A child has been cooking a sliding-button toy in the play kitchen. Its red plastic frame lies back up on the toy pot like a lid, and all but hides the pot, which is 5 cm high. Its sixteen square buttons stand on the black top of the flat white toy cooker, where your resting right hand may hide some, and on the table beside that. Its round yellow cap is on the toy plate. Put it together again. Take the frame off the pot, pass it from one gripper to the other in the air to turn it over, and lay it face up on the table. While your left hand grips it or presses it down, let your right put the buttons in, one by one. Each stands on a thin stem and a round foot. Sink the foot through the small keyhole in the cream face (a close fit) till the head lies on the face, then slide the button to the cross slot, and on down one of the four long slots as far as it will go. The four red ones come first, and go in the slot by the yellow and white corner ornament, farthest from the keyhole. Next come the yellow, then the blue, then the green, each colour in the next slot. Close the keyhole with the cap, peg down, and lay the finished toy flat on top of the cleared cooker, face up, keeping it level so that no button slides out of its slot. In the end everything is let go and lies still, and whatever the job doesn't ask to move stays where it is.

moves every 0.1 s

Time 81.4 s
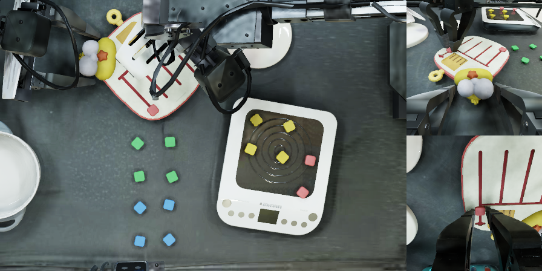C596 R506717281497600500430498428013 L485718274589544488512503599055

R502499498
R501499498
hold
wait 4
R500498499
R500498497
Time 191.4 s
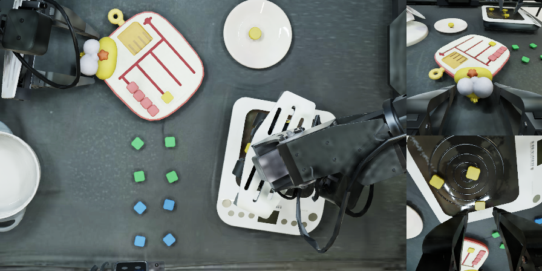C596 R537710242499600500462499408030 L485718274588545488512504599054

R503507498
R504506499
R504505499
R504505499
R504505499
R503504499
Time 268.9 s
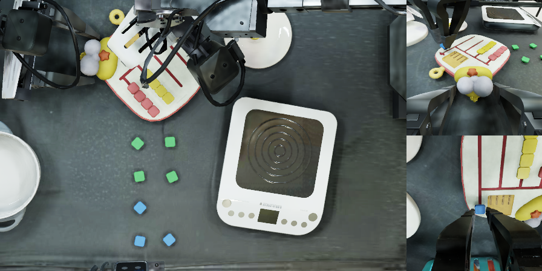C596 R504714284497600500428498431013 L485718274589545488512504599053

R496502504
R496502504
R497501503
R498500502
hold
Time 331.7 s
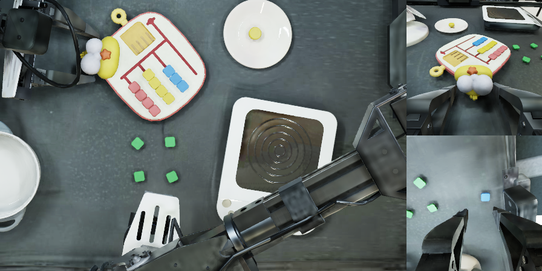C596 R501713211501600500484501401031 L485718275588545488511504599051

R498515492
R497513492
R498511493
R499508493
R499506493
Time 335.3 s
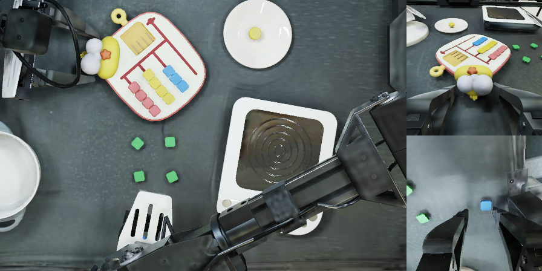C596 R499721211501600501482501402030 L485718275588545488511504599051

R505496489
R504499489
R504501489
R504501489
R504500489
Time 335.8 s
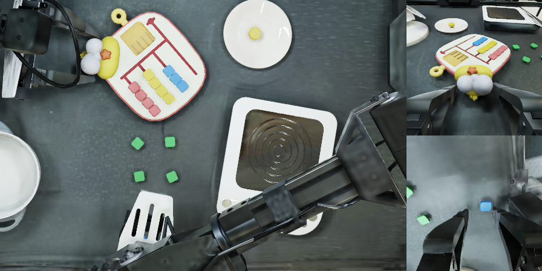C596 R500721211501600501481501402029 L485718275588545488511504599051

R505500489
R505500488
R505500488
R505500489
R505500488
R505500489
R505500489
R505494488499500500500
R506488487499503500500
R505491487
R504496487
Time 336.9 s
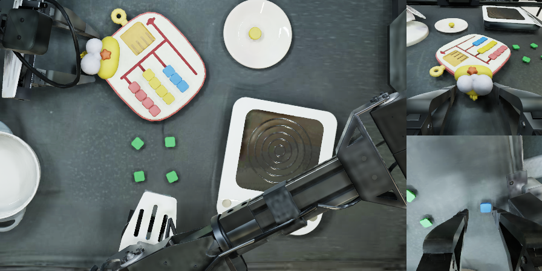C596 R500721211502600502478502403030 L485718275588545488511504599051

R502499488
R502500487498498502500
R502500488
R503500488
R504499487
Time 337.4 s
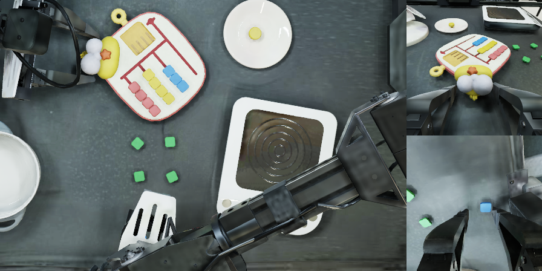C596 R500721211501600501478502403029 L485718275588545488511504599051

R503498487
R503499487
R504499487
R504499487
R504499487
R504499487
R504498487
R504499487
R504499486
R504499486
R504500487
R504499487
R504499487
R504499486
R503499487
R503499487
R504499487
R503499487
R504499486
R504500487
R504494487499500500500
R504487487499501501500
R504492488
R502495487
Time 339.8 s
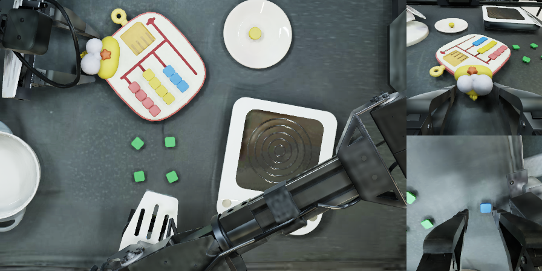C596 R500721211502600502475502403029 L485718275588545488511504599051

R502498486
R502500487
R502499487
R502499487
R503499487
R503499487
R503499487
R503499487
R503499487
R503499487
R502497494
R502494500
R502493500
R501490502499506501500
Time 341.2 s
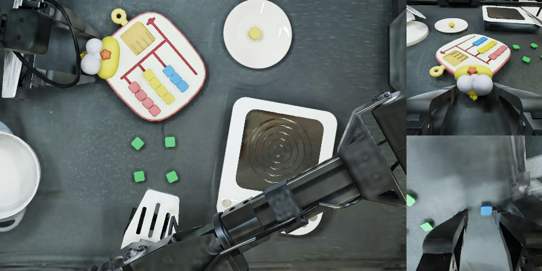C596 R501722212501600501475502403030 L485718275588545488511504599051

R500486503499512501500
R498481502499517502500
R497479502499520502500
R497480502499521502496
R495480502499521502500
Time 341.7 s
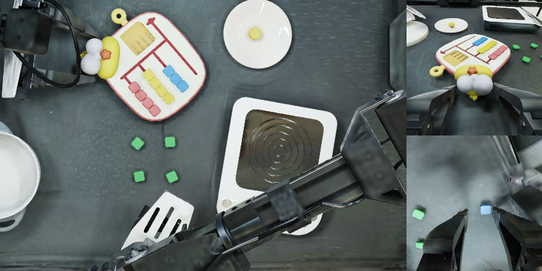C596 R502720212503600501450503414028 L485718275588545488511504599051

R493481501499521503500
R493482500499521503500
R493484500499521503500
R494485500499521503500
R494487500499521503500
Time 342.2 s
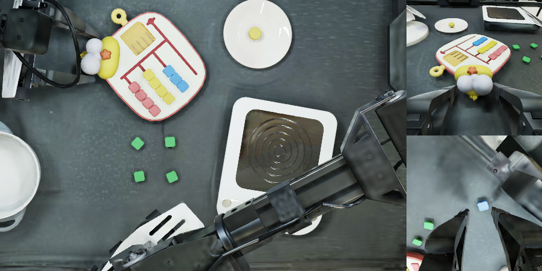C596 R502719212502600501424502435027 L485718275588545488511504599051

R494488500499521503500
R494488500499521502500
R494489500499521502500
R494489500499521502500
R495491500499521502500
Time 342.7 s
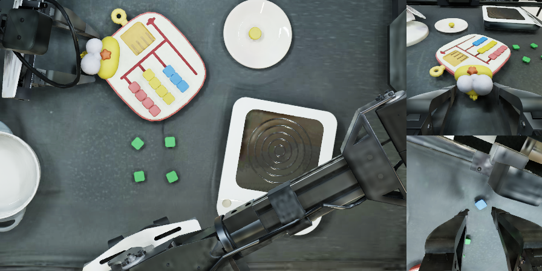C596 R501718211501600500407501463027 L485718275588545488511504599051

R495492500500521502500
R495493500500521501500
R495494501500521501500
R495495501500521501500
R495494501499521502500
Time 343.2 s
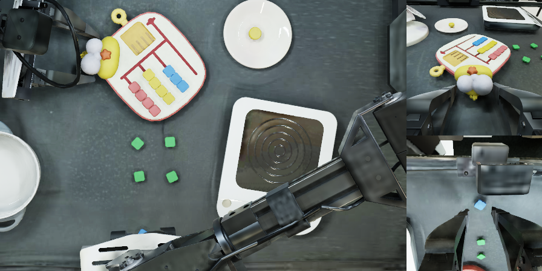C596 R501717211501600500400501496027 L485718275588545488511504599051

R495494501499521502500
R495495502500522501500
R496495501500521501500
R494494502500514501500
R494494502500506501500
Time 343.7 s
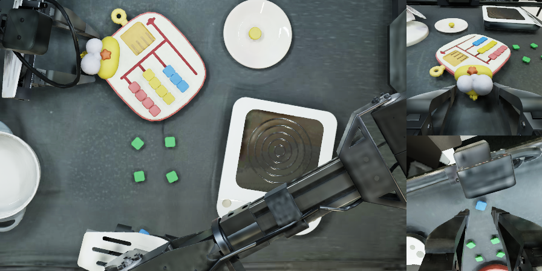C596 R501718211501600501403501523027 L485718275588545488511504599051

R494494502
R495494502
R495494502
R495494503
R495495502
R496495501
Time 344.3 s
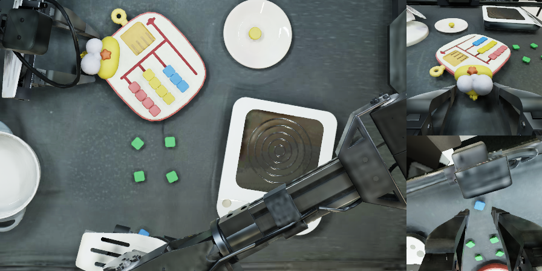C596 R501717211500600501403500523027 L485718275588545488511504599051

R497497501
R499499502
R499498502
R499498502
R499498501
R499499501
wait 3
R500499501500506501500
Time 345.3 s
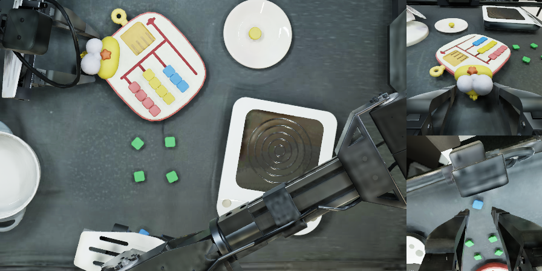C596 R500717211500600501403500525027 L485718275588545488511504599051

R501499501499513501500
R502499502500517500500
R502498503500517500500
R503502502500514500500
R503505502500510500500
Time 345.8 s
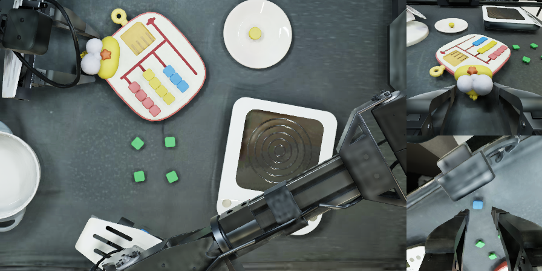C596 R500717212499600500412499547027 L485718275588545488511504599051

R503506502500506500500
R502506501500503500500
R502507501
R501509501
R502508502
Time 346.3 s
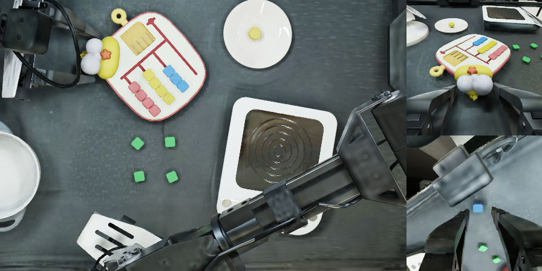C596 R500719211498600500413498550027 L485718275588545488511504599051

R503507502
R503507502
R503507502
R503505502
R503505502
R502504501
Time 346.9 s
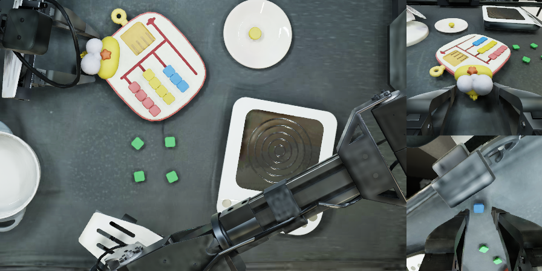C596 R500720212498600500413499550027 L485718275588545488511504599051

R501503501
R500503501
R501503501
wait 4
R500501500
R500502500
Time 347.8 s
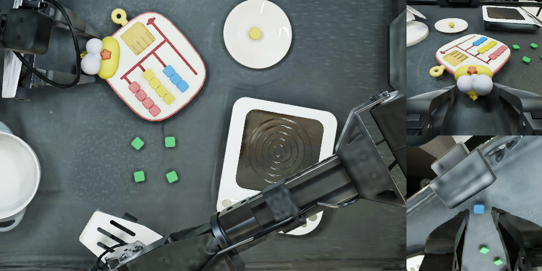C596 R501721212499600500414499550027 L485718275588545488511504599051

hold
hold
hold
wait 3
R500500499500500500473
R500500499500500500473
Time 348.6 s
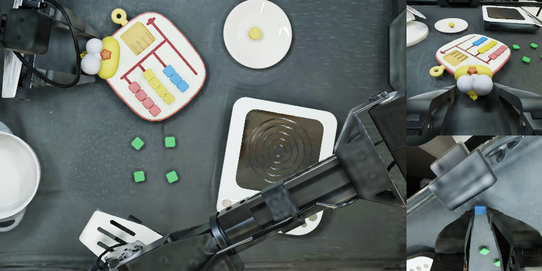C596 R501721212499600500414499550013 L485718275588545488511504599051

R500499499500500500486
R500499500500500500488
R500495500500500500488
R500489499500500500488
R500474504
R499460508499498501490
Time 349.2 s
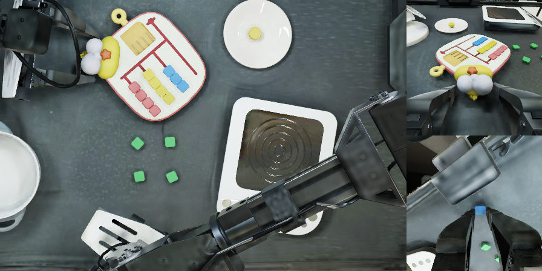C596 R502719213502600502413501550013 L485718275588545488511504599051

R498460520498491503490
R499470532498484504490
R503482540499480503490
R505490541500479502490
R506492539500479502490
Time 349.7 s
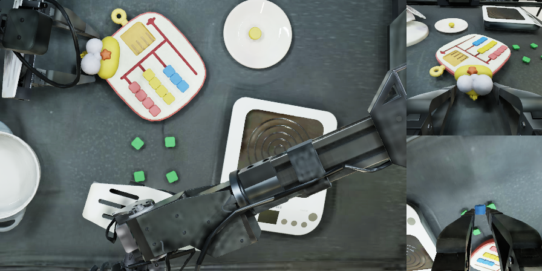C596 R503712227499600501403499524013 L485718275588545488511504599051

R506493539500479502490
R506493540500480502490
R506494539500480502490
R506494540500480501490
R507495540500479501490
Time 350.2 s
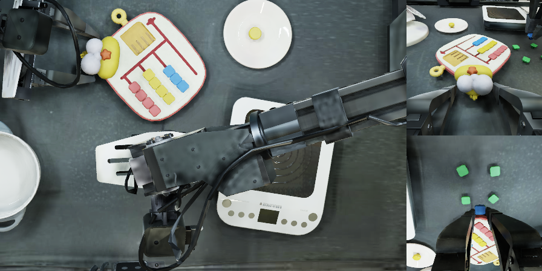C596 R505711244498600501401498490013 L485718275588545488511504599051

R508495540500479501490
R507495539500479502490
R507496539500479502490
R508497539500480501490
R509498539500480501490
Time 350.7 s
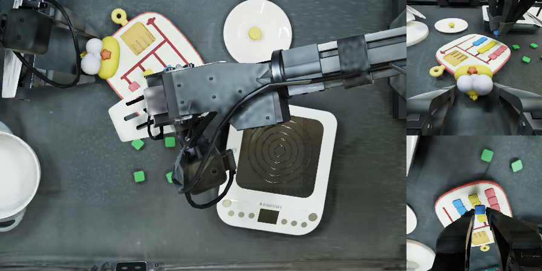C596 R507710261496600501410497456013 L485718275588545488511504599051

R509498539500480500490
R508498538500480500490
R507499535500483500490
R506499527500487501490
R500501521500493501490
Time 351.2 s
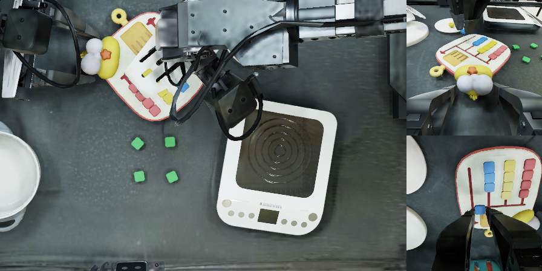C596 R509710276496600500425497434013 L485718275588545488511504599051

R496503515
R495504513
R494505511
R495504508
R495505506
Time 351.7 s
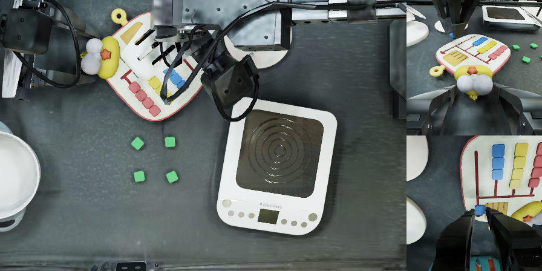C596 R507711280495600500426496433013 L485718275588545488511504599051

R495506506
R495507506
R495507506
R495505505
R497504504
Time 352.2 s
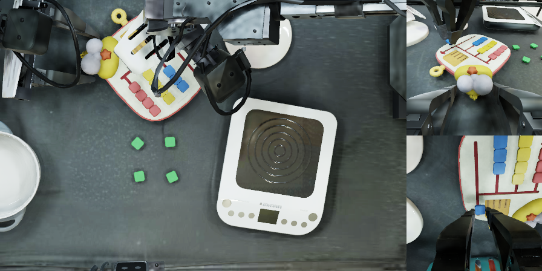C596 R506713282495600500426497433013 L485718275588545488511504599051

R499502502
R499502501
R499502501
R499501501
hold
hold
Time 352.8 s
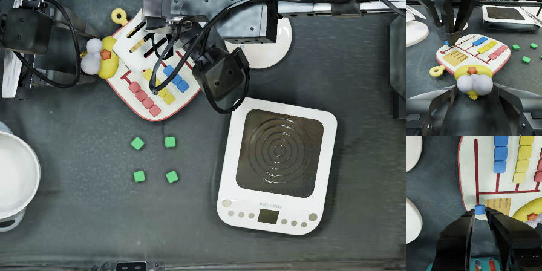C596 R505714282495600500426496433013 L485718275588545488511504599051

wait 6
R499501503
R497502506
R497502505
R497502505
R497502505
R497502505
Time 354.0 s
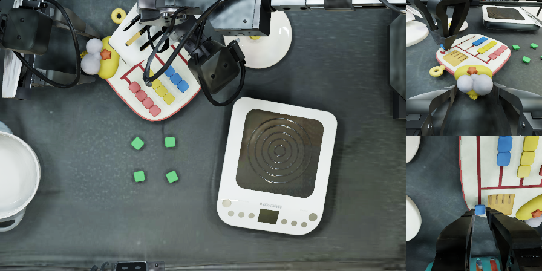C596 R504715285496600500426497432013 L485718275588545488511504599051

R497501504
R498500502
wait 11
R500501500
R499502500
R499504500
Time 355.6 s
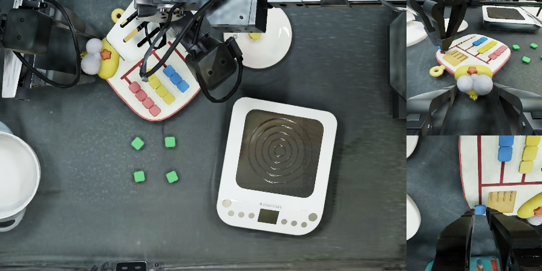C596 R503715286496600500426497433013 L485718275588545488511504599051

R499505500
R499505500
R499506500
R500506500
R500504499
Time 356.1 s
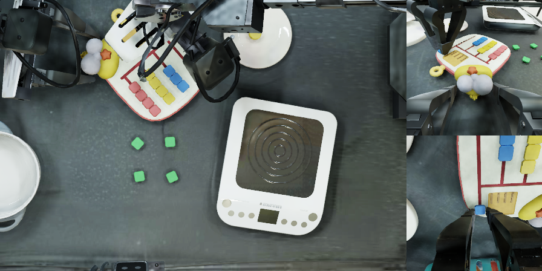C596 R503717286495600500426496433013 L485718275588545488511504599051

R501502499
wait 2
R501502497500498499490
R503503495
R504504492500497499490
R505505490500497498490
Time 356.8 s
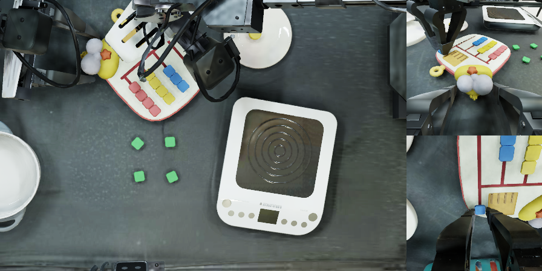C596 R503717286495600500427496432013 L485718275588545488511504599051

R504502490500498499490
R505499489
R503497489500498501490
R506498488500499500490
R508499489
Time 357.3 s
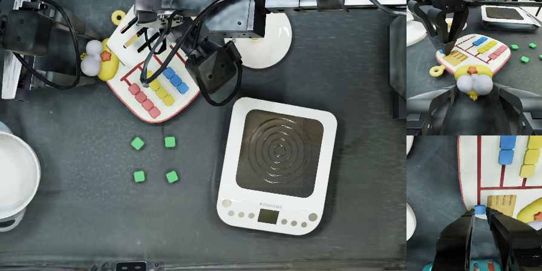C596 R503717284495600500427496431013 L485718274588545488512504599051

R508499490
R508499491
R509500492
R510501492
R511501491
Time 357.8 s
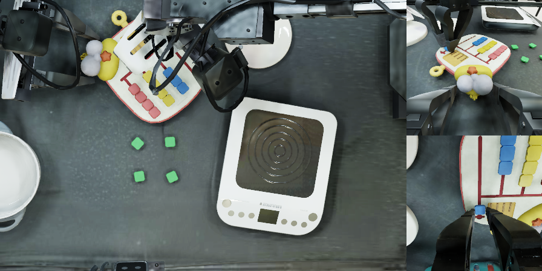C596 R505717282494600500428496431013 L485718274588545488512504599051

R510501491
R508501493
R506501494
R506501495
R506501495
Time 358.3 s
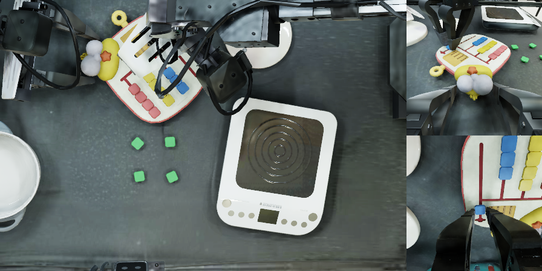C596 R506717281494600500428496431013 L485718274588545488512504599051

R506501495
R504501496
R503500498
R502500499
hold
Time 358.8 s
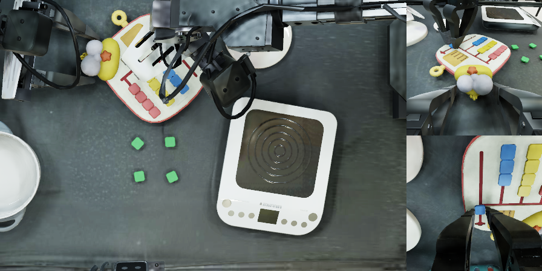C596 R507717280495600500428496431013 L485718274588545488512504599051

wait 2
R501499499500501500490
R501498497
R500498496
R499498494
R497498493
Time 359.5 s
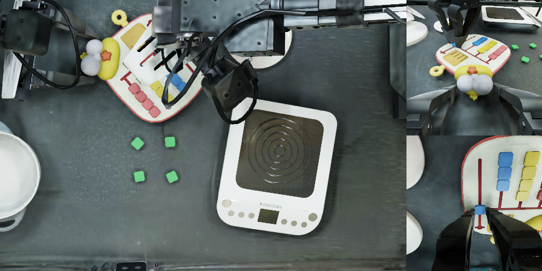C596 R508717279496600500427497432013 L485718274588545488512504599051

R496498492
R494499492
R491500491
R490501490499499500490
R489501489
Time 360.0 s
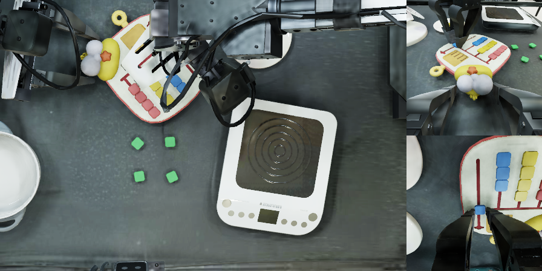C596 R508717278497600501426498432013 L485718274588545487512504599051

R488501487
R489501486
R489501487
R488501487
R488500486
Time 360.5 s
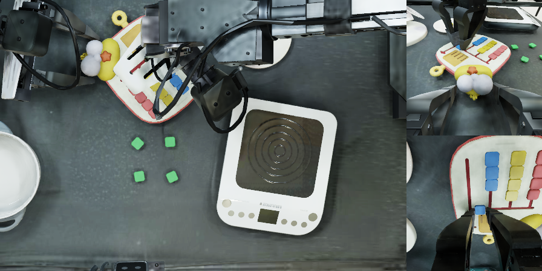C596 R506717276497600501426498432013 L485718274588545487512504599051

R487500486
R488500487
R489501488
R491501488
R493503489
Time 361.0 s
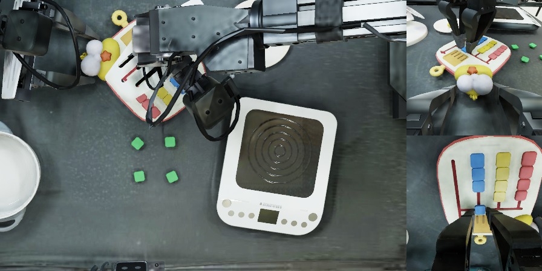C596 R503717274497600500426498432013 L485718274588545488512504599051

R497501490
R500501489
R503499488
R504499489
R505499488
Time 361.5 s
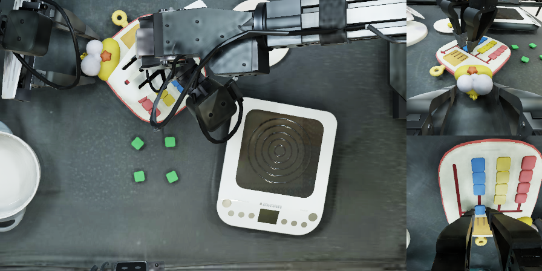C596 R505717273497600500426498432013 L485718274588545488512504599051

R506500490
R504500494
R503500495
R503499496
R504499495
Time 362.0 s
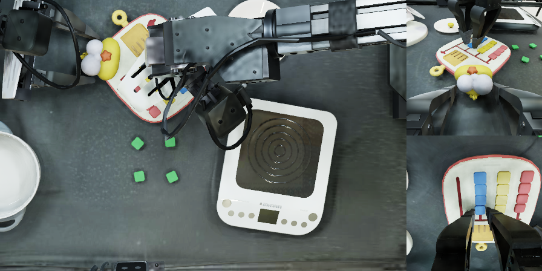C596 R507717271497600500427497432013 L485718274588545488512504599051

R503500495
R502500495
R502499496
R501499496
R501499496
R501500496
R501499496
R501500497
R501500497
R501499497
R501499497
R501499497500500501514
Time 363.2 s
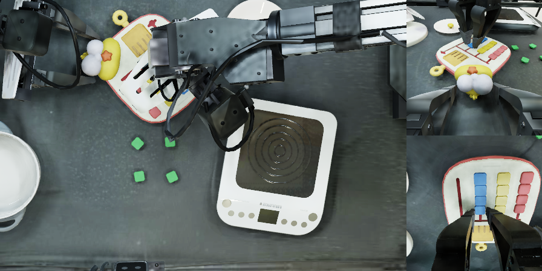C596 R507717271496600500427497432014 L485718274589545488512504599051

R501499497500500501506
R500499497
R497500499
R497500502
R498500503
R498500503
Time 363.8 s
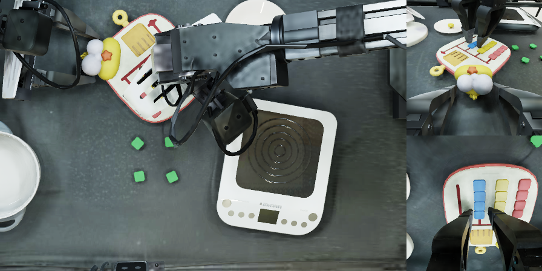C596 R508717269496600500427497432018 L485718274589545488512504599051

R498487497500500500513
R500474491500501500513
R499474482500508501508
R497480475500515501500
R497489473499519501500
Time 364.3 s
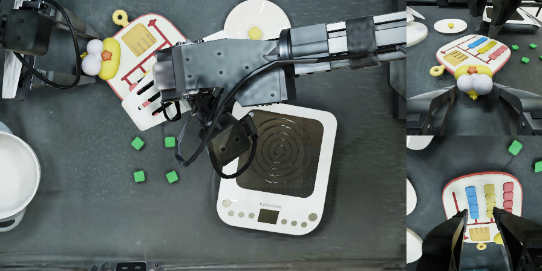C596 R510711263498600500418498443031 L485718274589545488512504599051

R497492474499520501500
R497495475499520500500
R497496475500520499500
R498499475500521499500
R499500475500521499500
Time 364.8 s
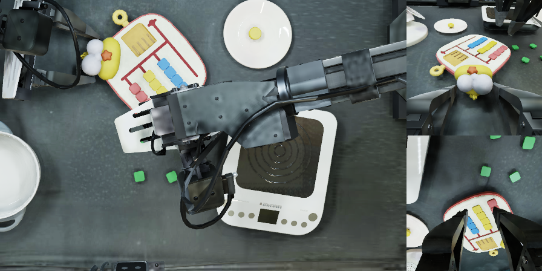C596 R510710253499600501403499474031 L485718274589545488512504599051

R498502475499520499500
R498504474499519499500
R497511481499513500500
R497514487499505500500
R496516493
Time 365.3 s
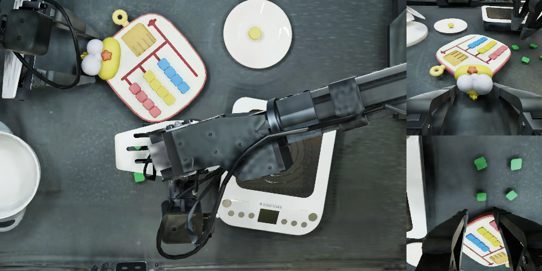C596 R511714245500600500400500494031 L485718274589545488512504599051

R497514496
R498513496
R499510498500501500500
R500510498
R501511498
